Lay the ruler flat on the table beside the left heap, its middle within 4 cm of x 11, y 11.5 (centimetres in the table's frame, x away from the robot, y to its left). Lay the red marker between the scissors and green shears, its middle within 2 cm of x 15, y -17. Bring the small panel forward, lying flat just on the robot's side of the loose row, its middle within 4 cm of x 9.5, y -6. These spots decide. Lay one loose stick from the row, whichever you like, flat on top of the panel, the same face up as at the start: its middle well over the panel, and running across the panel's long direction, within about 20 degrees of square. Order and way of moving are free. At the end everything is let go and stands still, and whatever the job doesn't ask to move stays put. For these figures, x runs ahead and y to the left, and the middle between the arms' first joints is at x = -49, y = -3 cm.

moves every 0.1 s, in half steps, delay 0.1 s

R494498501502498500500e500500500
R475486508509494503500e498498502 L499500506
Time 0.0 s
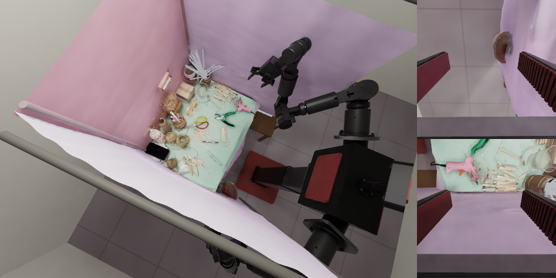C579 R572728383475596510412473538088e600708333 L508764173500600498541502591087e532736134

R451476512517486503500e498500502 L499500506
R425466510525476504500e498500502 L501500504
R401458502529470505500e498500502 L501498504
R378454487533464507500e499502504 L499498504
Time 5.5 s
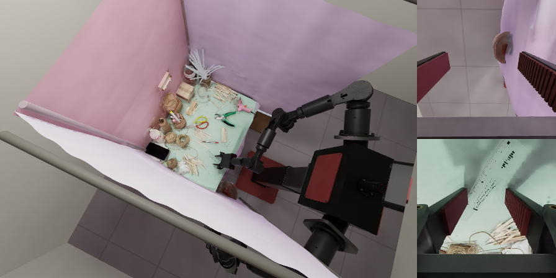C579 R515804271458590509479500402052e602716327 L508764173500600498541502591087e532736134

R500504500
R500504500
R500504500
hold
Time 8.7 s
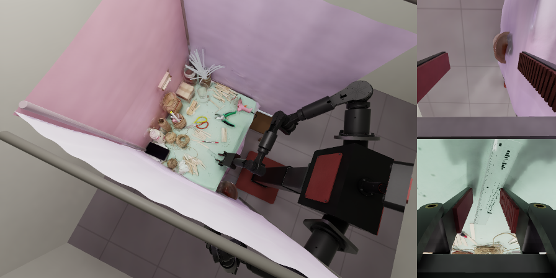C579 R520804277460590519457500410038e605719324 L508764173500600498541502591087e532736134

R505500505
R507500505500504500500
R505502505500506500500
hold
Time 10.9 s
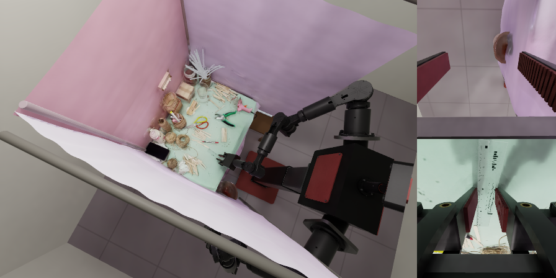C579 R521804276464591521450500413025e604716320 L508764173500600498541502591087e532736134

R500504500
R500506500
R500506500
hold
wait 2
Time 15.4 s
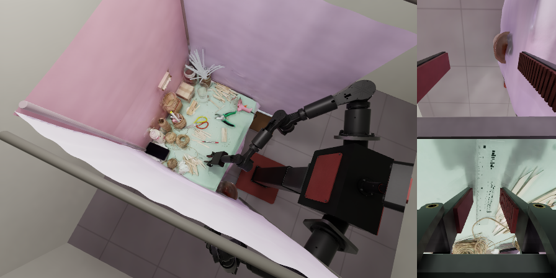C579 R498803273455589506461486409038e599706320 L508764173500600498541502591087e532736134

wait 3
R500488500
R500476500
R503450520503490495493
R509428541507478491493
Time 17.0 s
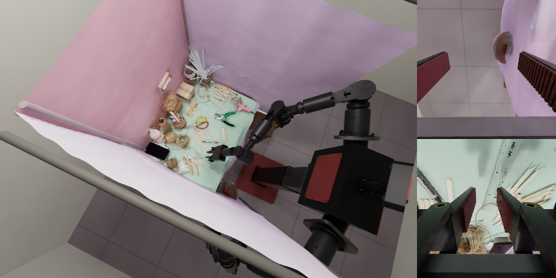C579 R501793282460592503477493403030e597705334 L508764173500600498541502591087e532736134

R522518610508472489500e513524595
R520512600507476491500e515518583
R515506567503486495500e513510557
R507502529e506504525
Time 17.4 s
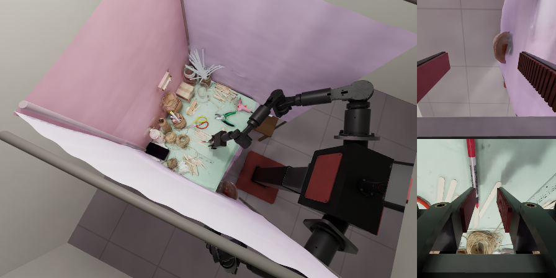C579 R505796303466594501496500400030e599709351 L508764173500600498541502591087e532736134

R501500508
hold
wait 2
R498508498
R496516499
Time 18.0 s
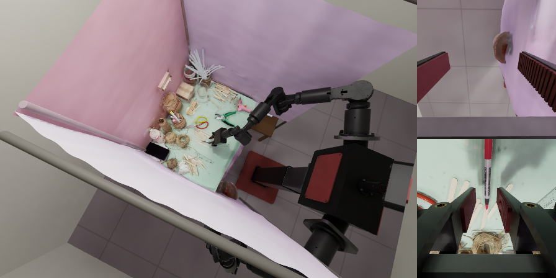C579 R505797306467594501497500400030e599710354 L508764173500600498541502591087e532736134

R494520499500502500500
R494520499
R498518498
R498518500
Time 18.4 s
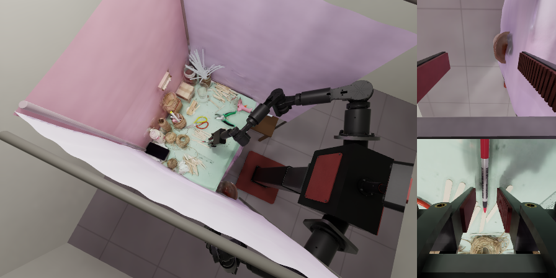C579 R504800305467594501496500400030e599711352 L508764173500600498541502591087e532736134

R500516500
R500514500
R500510500
R500508500
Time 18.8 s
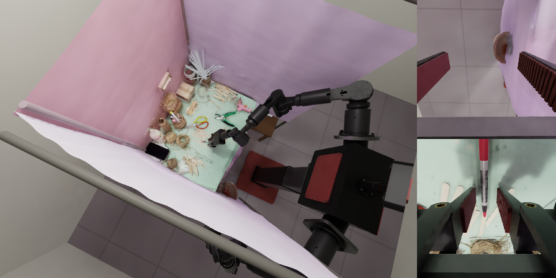C579 R504803305467594501496500400030e600712351 L508764173500600498541502591087e532736134

R500504500502500500477
R500502500502500500477
R500500500500500500486
hold
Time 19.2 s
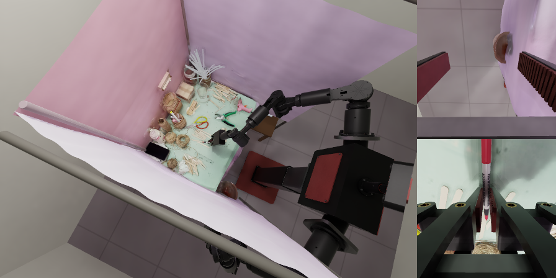C579 R504804305467594502496500400009e600712351 L508764173500600498541502591087e532736134

hold
hold
R500488500
R500476500
R501458516500512500500
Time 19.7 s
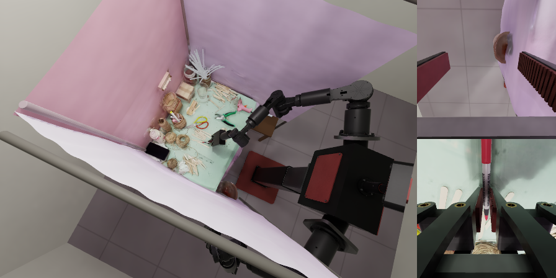C579 R505804304467595502496500400009e600712351 L508764173500600498541502591087e532736134

R503444532500524500500
R501462520500514502500
R499488504
hold
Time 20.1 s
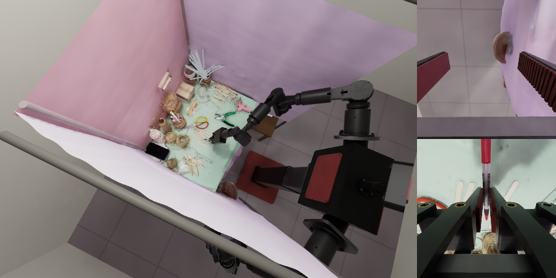C579 R506796308468594505486500401009e599709353 L508764173500600498541502591087e532736134

hold
hold
R501500506500506498500e500498498
R500504522500518498500e497496496
R500508540500530498500e497494496
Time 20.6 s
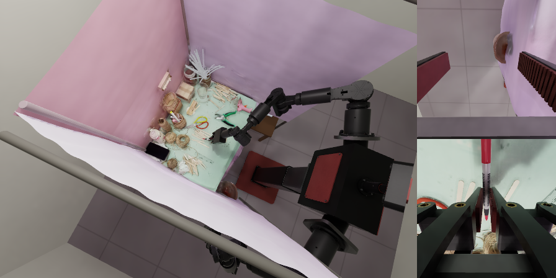C579 R506796309468595506482500402009e599709353 L508764173500600498541502591087e532736134

R503510556499542496500e495490495
R505510568499554496500e492486491
R510508575500560498500e492486491
R514506577502560500500e495488493
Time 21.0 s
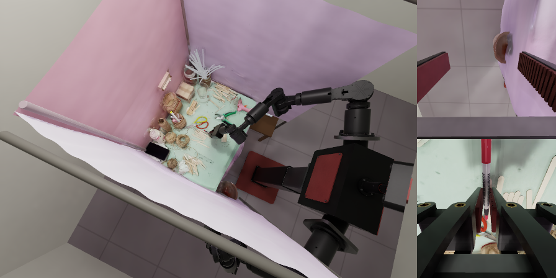C579 R506798323474595516449500414009e598707352 L508764173500600498541502591087e532736134

R516504576502558500500e494486489
R517502568502554502500e494486489
R517502558502548502500e494488489
R513500542502536502500e494488489
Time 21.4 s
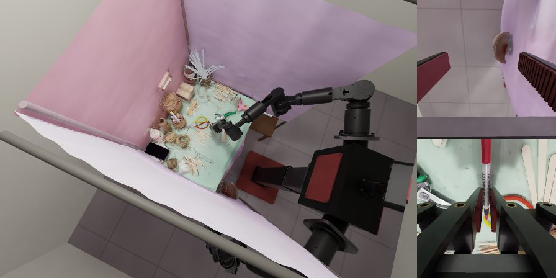C579 R510799338483595526417500444009e597705350 L508764173500600498541502591087e532736134

R508498525502520500500e496492490
R504500510502506500500e499496494
hold
hold
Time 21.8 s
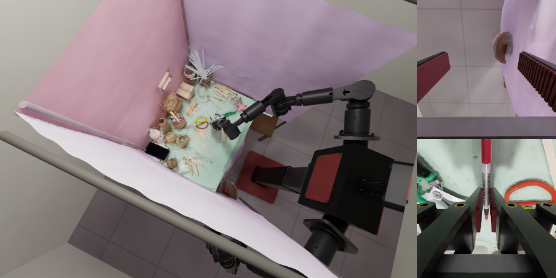C579 R512799342486595530410501456009e596703349 L508764173500600498541502591087e532736134

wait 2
R500508500
R500518500
R500522500
R502522500
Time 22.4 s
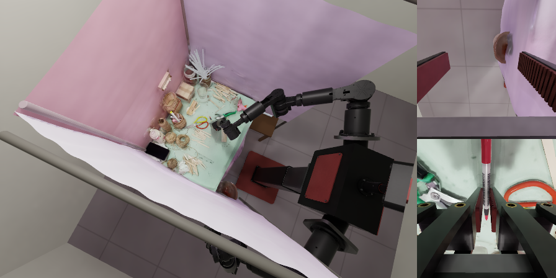C579 R511800342486594530410500456009e596704348 L508764173500600498541502591087e532736134

R502516500
R500512500
R500508500
R500506500
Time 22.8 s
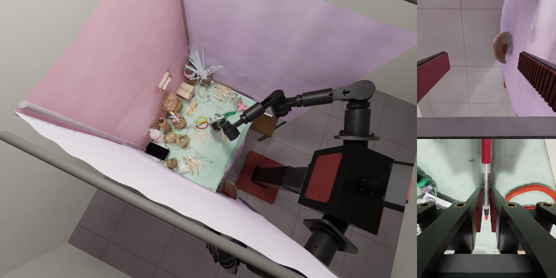C579 R511803342486594530410500456009e596704347 L508764173500600498541502591087e532736134

R500504500500500500514
R500502500500500500514
R500500500500500500512
hold
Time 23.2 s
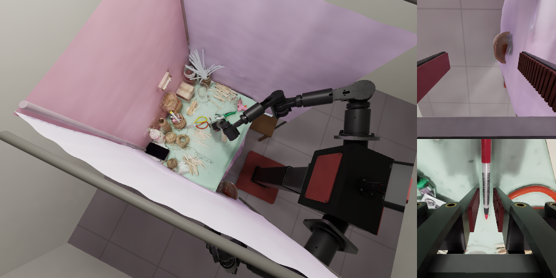C579 R511804342486594530410500456020e596704347 L508764173500600498541502591087e532736134

R500488500
R500476500
R514450484494510499537
R527428469485520496537
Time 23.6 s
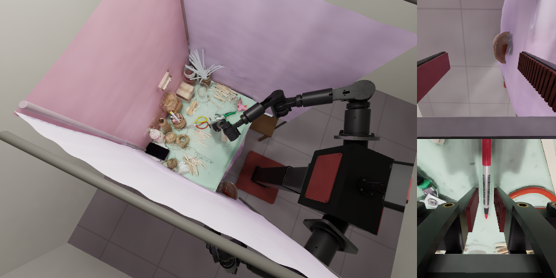C579 R512802341487595529410501457026e596704348 L508764173500600498541502591087e532736134

R517452479489510498527e495478519
R501484496498502500509
hold
hold
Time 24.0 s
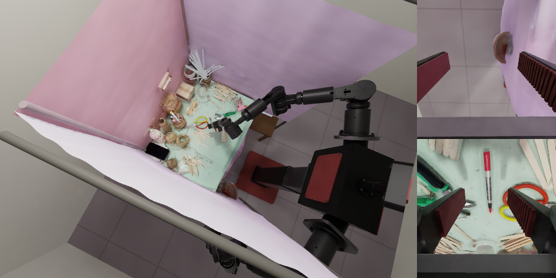C579 R514793337489596525407499463058e596701351 L508764173500600498541502591087e532736134

hold
hold
R508506489496504499500e503506506
R530518463486518498500e508518515
R552528435475530498500e514532526
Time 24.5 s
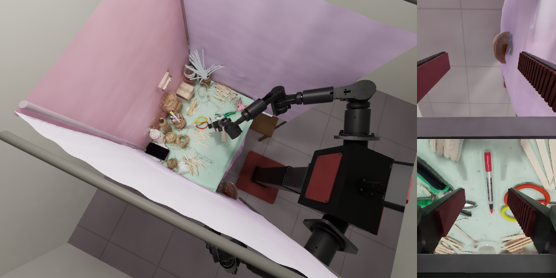C579 R516793336490597523406498467058e596701351 L508764173500600498541502591087e532736134

R568530420469536495500e520540533
R572522420468538493500e522540533
R566516433474534492500e521534527
R544508458485520494500e513522518
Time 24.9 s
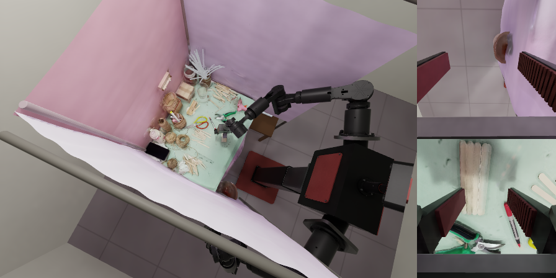C579 R529799319497600503400498495058e599708357 L508764173500600498541502591087e532736134

R518502485493506497500e505508505
hold
hold
hold
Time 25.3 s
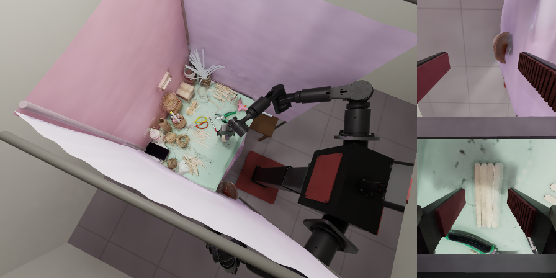C579 R533799315499600498400500501058e601711359 L508764173500600498541502591087e532736134

hold
R499508508
R497518517
R498516514
R500516512
R498520511
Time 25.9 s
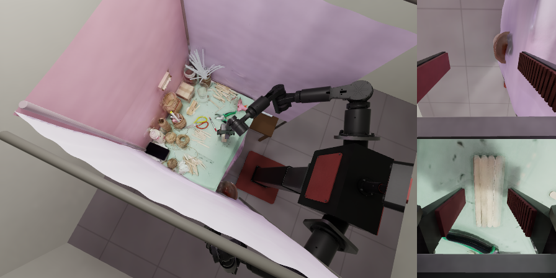C579 R533802317500600498400500501058e602712360 L508764173500600498541502591087e532736134

R499514506
R500510502
R500510500
R500510500
